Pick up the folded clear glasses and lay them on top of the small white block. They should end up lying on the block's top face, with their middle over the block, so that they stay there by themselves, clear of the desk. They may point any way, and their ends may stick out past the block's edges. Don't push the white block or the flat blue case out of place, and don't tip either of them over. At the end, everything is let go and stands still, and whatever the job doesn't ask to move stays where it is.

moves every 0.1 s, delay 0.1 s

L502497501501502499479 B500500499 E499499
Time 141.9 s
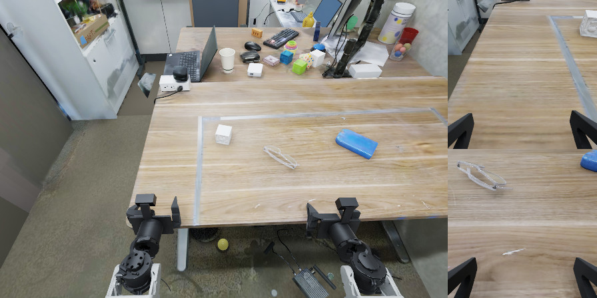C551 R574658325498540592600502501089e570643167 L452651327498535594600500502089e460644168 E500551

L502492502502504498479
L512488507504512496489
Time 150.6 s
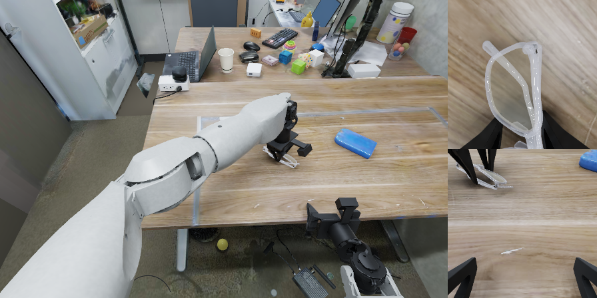C551 R574658325498540592600502501089e570643167 L551666374512599488428500431035e468597305 E500551

L499478501
L496466503
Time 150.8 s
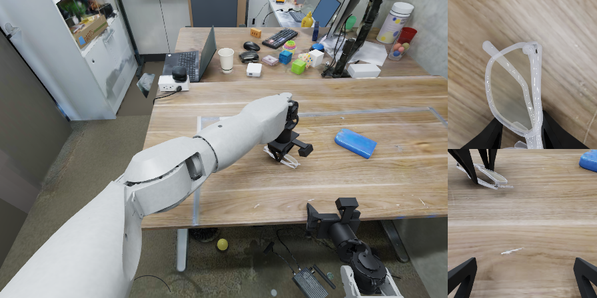C551 R574658325498540592600502501089e570643167 L551664373511599487427500431035e468597305 E500551

L492459507
L489458510
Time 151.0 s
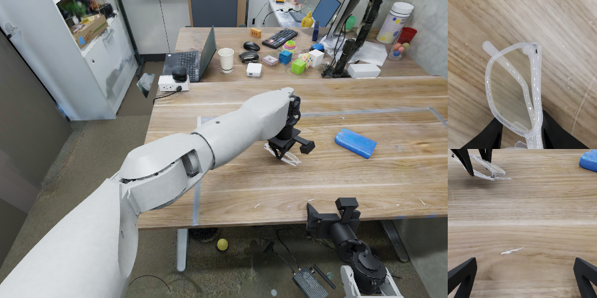C551 R574658325498540592600502501089e570643167 L550656373511599487427499432035e465594307 E500551

L489472508
L492485505e490484507
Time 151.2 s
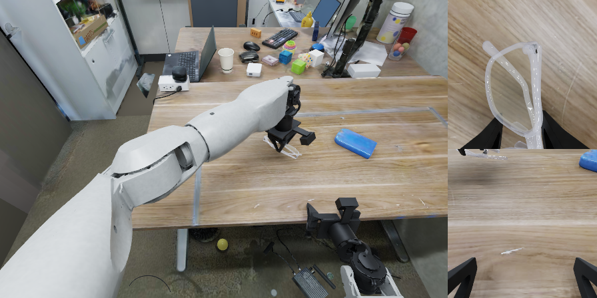C551 R574658325498540592600502501089e570643167 L548649375511599488427500431035e463591308 E500551

L496494502e494488505
L497498502
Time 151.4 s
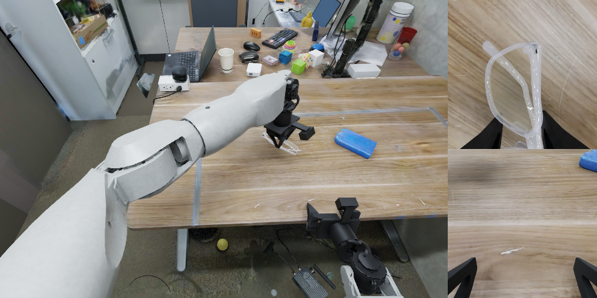C551 R574658325498540592600502501089e570643167 L547649375511599487427499431035e461589309 E500551

L499496503
hold
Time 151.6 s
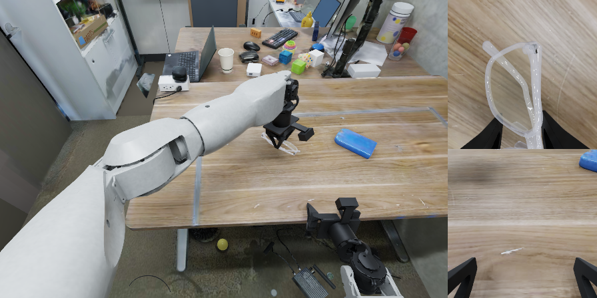C551 R574658325498540592600502501089e570643167 L547648375511599487427499431035e461588309 E500551

hold
L494496503500498500500
L489493506500497500500
L478489511500494500500
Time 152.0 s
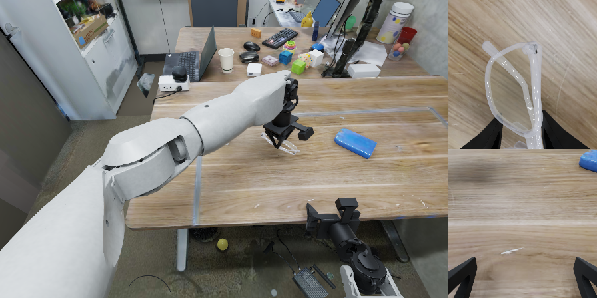C551 R574658325498540592600502501089e570643167 L546648376512599488428500430035e460588310 E500551

L469487515500492500500
L463486517500491500500e473486504
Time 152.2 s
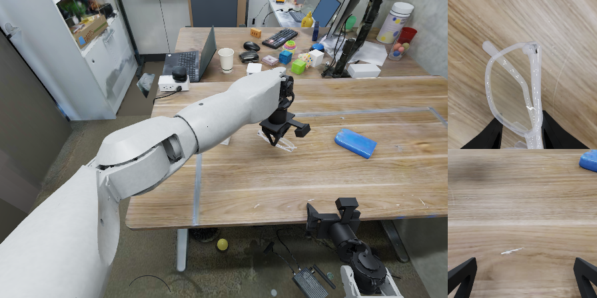C551 R574658325498540592600502501089e570643167 L543646377512599488431500428035e457588310 E500551

L462489518500491500500e473485504
L462489520501491501500
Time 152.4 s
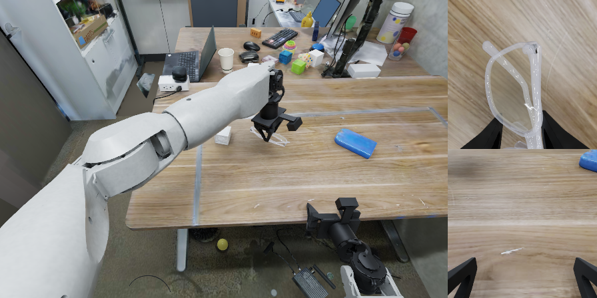C551 R574658325498540592600502501089e570643167 L534643381514598488437499422035e451585310 E500551

L464491518500491501500
L477495510500495500500
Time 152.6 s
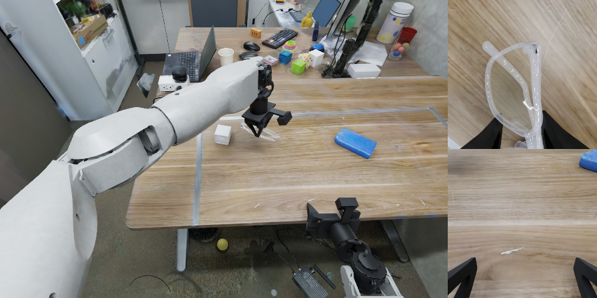C551 R574658325498540592600502501089e570643167 L529642384513599490441500419035e448583311 E500551

L477496510500495500500
L470497513500493500500
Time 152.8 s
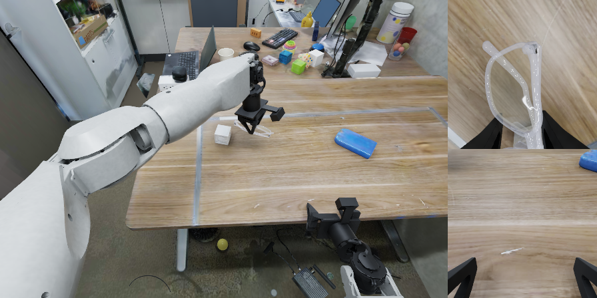C551 R574658325498540592600502501089e570643167 L522641387513599490444499417035e444583310 E500551

L465497516500491500500e481490500
L474497512500494500500e486489501
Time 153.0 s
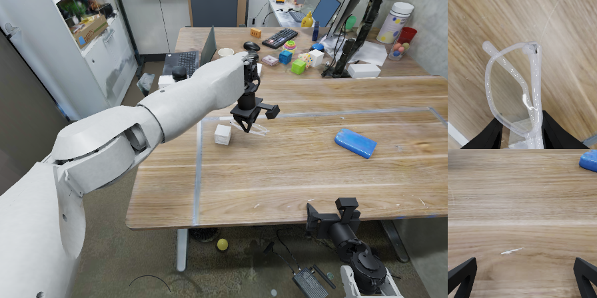C551 R574658325498540592600502501089e570643167 L520640388515598490447500415035e442582310 E500551

L471497515501494501500
L470500515500493500500
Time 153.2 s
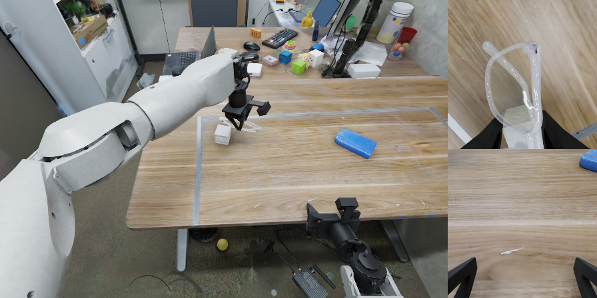C551 R574658325498540592600502501089e570643167 L511640392514599492453499412035e438580310 E500551

L470501515500492500500
L477501511500494500500
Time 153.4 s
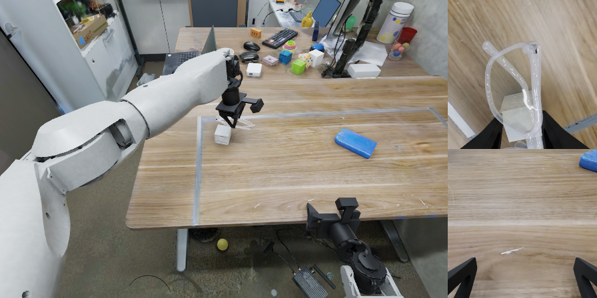C551 R574658325498540592600502501089e570643167 L508640393515599492455499410035e437580310 E500551

L480504509500495500500
L484507507500496500500
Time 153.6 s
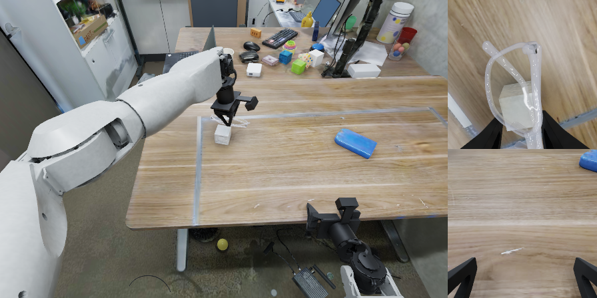C551 R574658325498540592600502501089e570643167 L503641396515599493460500409035e435580310 E500551

L487507506500496500500
L491505504500497500500e497496500
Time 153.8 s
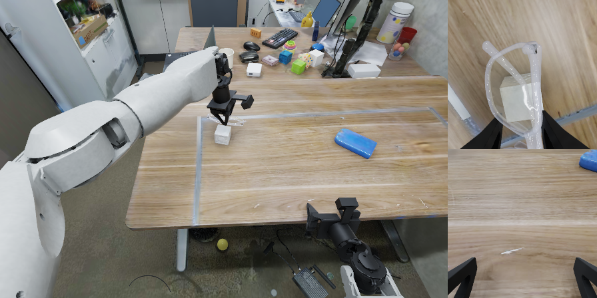C551 R574658325498540592600502501089e570643167 L500641398515599494462500408035e434580309 E500551

L495507501e498497501
L497508500
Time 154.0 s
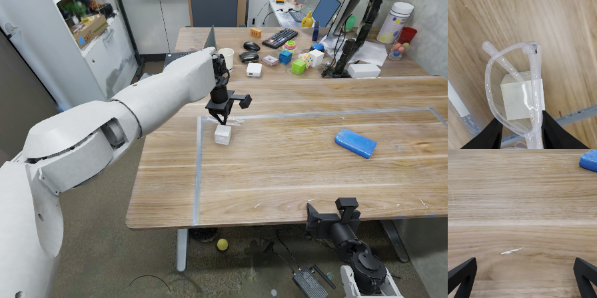C551 R574658325498540592600502501089e570643167 L499643397516599493463500407035e434580309 E500551

L499508501
L500508501
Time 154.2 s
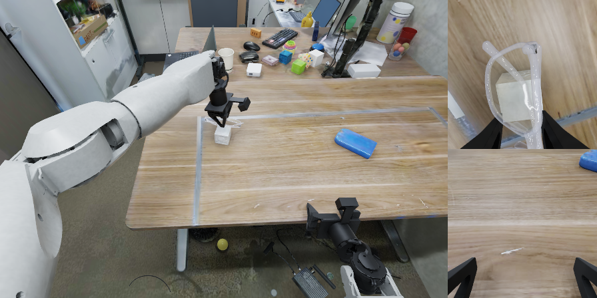C551 R574658325498540592600502501089e570643167 L499644398516599494464500407035e434580309 E500551

L500509500
L500509499
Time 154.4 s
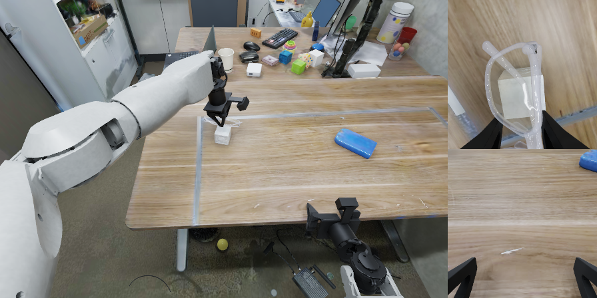C551 R574658325498540592600502501089e570643167 L498644399516599494465500406035e434580309 E500551

L501507498
L502504498
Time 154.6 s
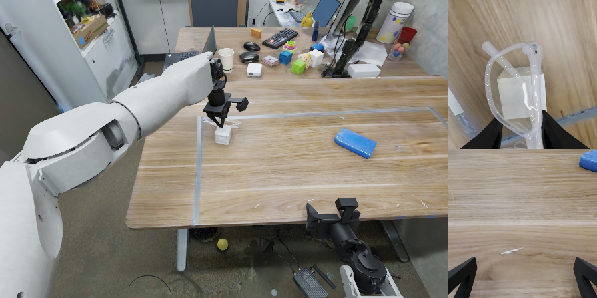C551 R574658325498540592600502501089e570643167 L497646399516599494465500406035e434580309 E500551

L502502499
hold
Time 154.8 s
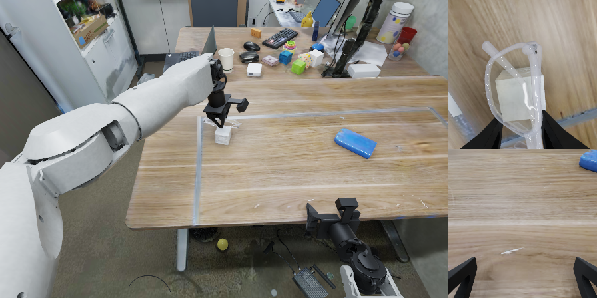C551 R574658325498540592600502501089e570643167 L498646398516599494465500406035e434580309 E500551

hold
hold
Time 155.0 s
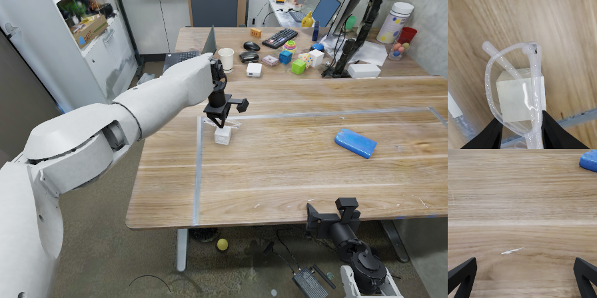C551 R574658325498540592600502501089e570643167 L498646398516599494464500407035e434580309 E500551

hold
hold
